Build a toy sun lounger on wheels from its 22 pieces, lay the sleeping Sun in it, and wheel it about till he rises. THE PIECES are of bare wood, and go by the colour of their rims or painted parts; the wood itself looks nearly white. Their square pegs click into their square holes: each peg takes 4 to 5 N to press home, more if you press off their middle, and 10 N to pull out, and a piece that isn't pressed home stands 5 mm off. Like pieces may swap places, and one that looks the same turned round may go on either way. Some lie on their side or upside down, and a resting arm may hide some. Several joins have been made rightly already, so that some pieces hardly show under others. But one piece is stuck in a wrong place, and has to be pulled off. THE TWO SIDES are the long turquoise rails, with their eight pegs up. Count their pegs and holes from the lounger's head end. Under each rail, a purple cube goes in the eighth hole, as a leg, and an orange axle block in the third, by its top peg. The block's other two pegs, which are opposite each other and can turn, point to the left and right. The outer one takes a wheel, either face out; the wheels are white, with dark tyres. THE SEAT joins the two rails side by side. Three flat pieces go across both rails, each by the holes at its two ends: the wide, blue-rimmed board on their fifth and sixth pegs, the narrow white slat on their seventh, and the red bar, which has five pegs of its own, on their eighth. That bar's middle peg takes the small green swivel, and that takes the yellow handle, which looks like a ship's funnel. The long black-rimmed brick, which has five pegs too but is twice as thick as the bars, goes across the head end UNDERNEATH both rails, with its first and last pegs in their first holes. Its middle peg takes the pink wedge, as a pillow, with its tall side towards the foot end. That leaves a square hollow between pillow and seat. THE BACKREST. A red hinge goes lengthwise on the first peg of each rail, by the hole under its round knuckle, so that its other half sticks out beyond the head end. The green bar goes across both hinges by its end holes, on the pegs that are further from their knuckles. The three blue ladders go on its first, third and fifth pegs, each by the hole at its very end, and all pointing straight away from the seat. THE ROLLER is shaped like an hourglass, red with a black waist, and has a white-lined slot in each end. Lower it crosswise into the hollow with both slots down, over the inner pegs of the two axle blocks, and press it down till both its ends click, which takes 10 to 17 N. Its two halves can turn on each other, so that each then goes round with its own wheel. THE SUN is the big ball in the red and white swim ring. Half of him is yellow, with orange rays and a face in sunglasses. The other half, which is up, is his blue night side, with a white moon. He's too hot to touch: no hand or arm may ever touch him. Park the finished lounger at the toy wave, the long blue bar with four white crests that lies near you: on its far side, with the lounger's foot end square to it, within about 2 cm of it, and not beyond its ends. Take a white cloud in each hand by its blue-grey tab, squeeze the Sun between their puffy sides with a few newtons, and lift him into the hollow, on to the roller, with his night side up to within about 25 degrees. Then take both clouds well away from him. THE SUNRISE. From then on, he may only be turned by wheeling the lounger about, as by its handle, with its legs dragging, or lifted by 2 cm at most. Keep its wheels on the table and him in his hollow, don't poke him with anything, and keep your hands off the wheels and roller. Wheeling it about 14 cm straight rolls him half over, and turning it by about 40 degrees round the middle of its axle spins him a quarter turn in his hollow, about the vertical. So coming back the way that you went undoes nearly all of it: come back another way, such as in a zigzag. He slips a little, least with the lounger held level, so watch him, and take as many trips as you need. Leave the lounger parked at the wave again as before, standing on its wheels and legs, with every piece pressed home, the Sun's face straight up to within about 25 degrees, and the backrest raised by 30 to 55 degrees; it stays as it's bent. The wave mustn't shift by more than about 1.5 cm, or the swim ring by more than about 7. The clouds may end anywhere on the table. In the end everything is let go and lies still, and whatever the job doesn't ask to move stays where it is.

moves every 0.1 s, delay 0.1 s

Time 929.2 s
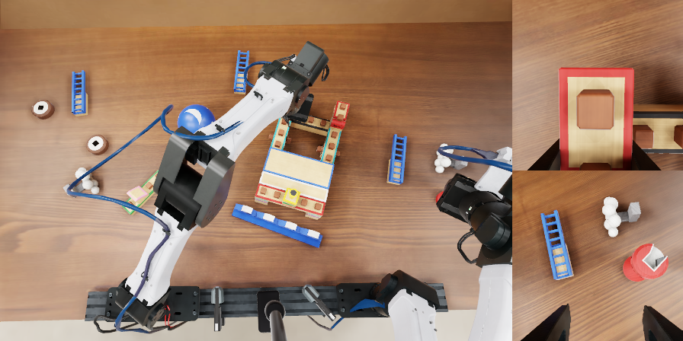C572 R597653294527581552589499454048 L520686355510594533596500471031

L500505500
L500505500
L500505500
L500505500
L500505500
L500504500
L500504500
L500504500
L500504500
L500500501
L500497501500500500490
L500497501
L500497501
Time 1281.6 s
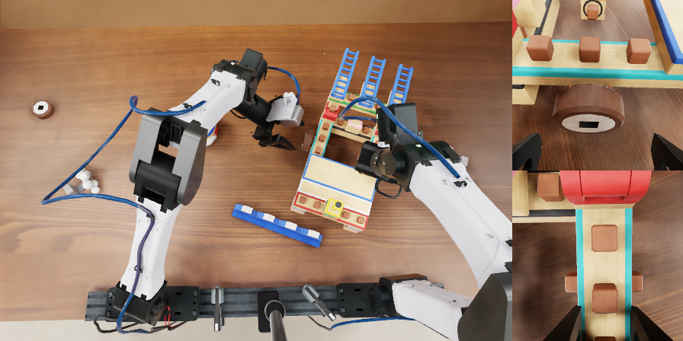C572 R567680316510594532594501465031 L525683334579553469465497406067

L502483504504501497500
L501488503503500498500
L500493502
hold
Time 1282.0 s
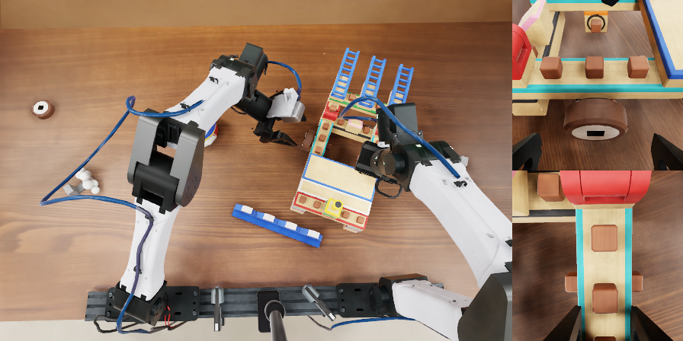C572 R567680316510594532594501465031 L526678335580552470464501407067

L499502500
L499503500
L499503500
L499503500
L499503499
L500503499
L500503499
L500503499
L500503499
R500503500 L500503499
R500506500501500501490 L500503499
R500508500 L500503499
R500513496 L500503499
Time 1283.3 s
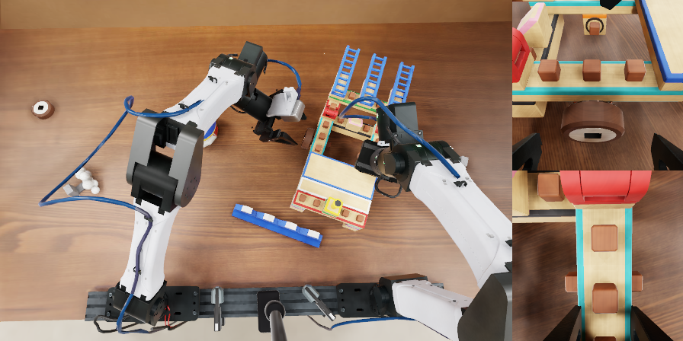C572 R566679318510593534594503465031 L526678335580552471465502406067

R501517491497500501490 L499503499
R501520489496500501490 L500503499
R501524486494500501490 L500503499
R501527485494500501490 L500502499
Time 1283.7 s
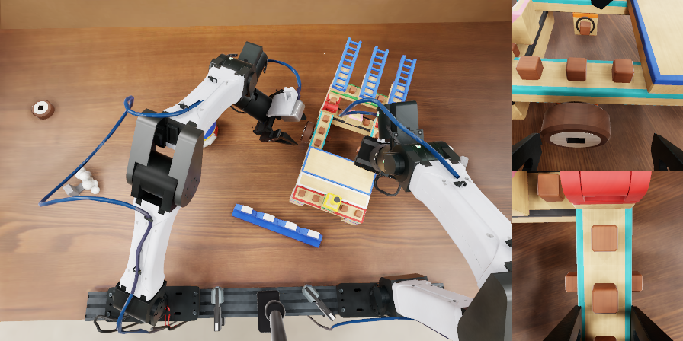C572 R566679320510592538594505465031 L526678335580552471465502406067

R501528485494500501490 L500502499
R501529484493500502490
R501530483492500502490
R501531484492500502490
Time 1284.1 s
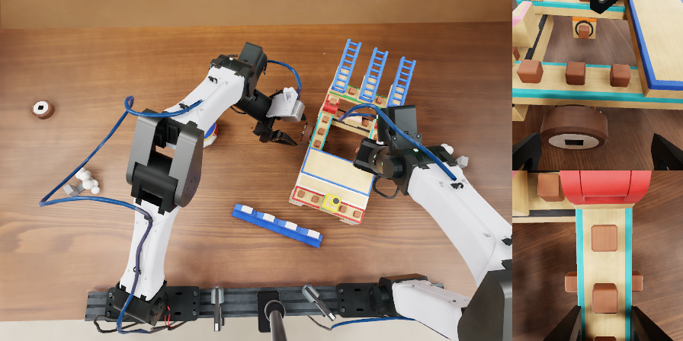C572 R566681320509591540594506465031 L526678335580552470465501406067

R501531484492500502490
R501531483492500502490
R501528483492500502518
R501525483492500501518
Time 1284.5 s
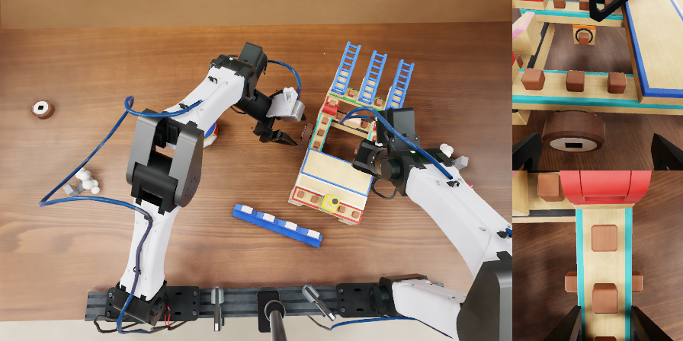C572 R566684321509591540593507465032 L526678335580552470465501406067

R501523483492500501515
R502525478490500500500
R503525478490499499500
R504525478490499499500
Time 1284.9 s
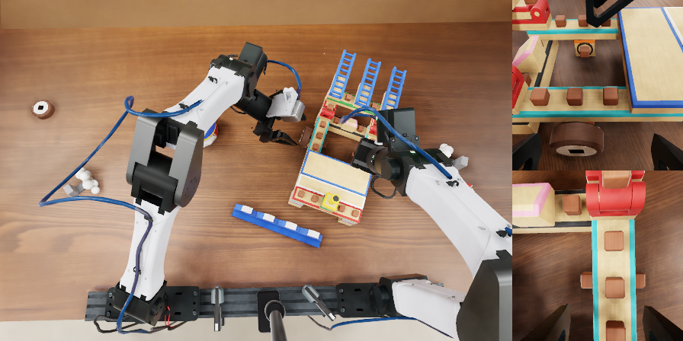C572 R565683322506591542593510465048 L526678335580552471465501406067

R504524479490499499500
R503520483492499499500
R502514488494499499500
R501510491496499499500
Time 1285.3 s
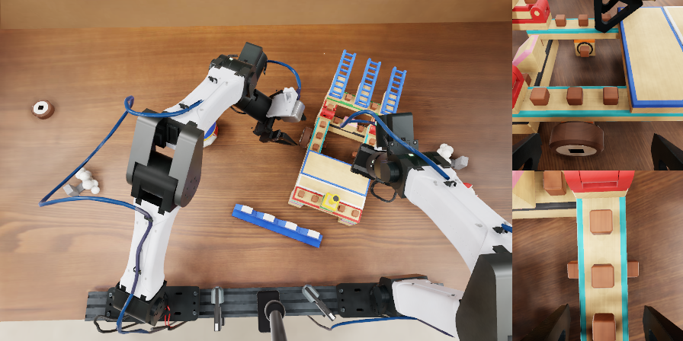C572 R566687319506592538593508464048 L526678335580552471465501406067

R501510491496499499500
R501509491496499499500
R500509492496499499500
R500508492496499499500
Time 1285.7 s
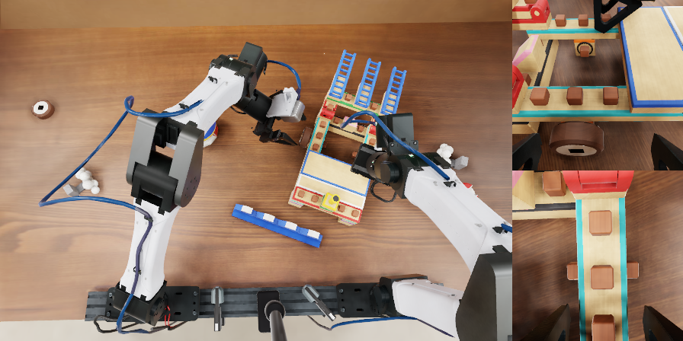C572 R566687319506592538593509464048 L526678335580552471465501406067

R500508493496499499500
R500508493496499499500
R500507493496499499500
R500507493496499499500
R500507493496499499500
R500507493496499499500
R500507493496499499500
R500507493496499499500
R500507493496499499500
R502503497498499499500 L491494508500497501508
R503498502500499498500 L483488516499494503508
R505494507 L473483524499490504505
R507489511 L468478533502488504500
